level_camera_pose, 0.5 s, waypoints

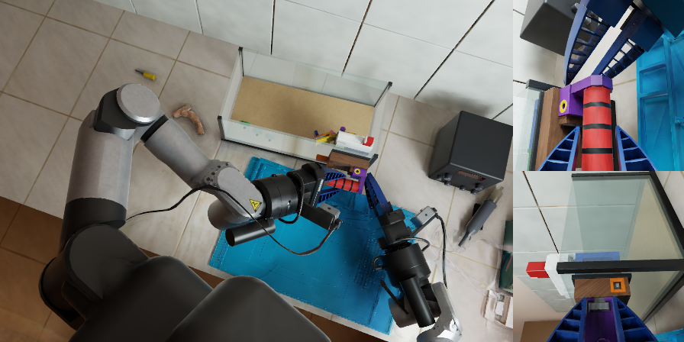R 253 959 247, -31 -1 95, 0 100 0, 23. L 184 961 244, 82 49 30, -18 71 -68, 31. Camera 1055, 0 96 27, 100 0 0
R563740312469499595500600500023 L546740311582549530482571432031

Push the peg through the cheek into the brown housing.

R563740312469499595499600501038
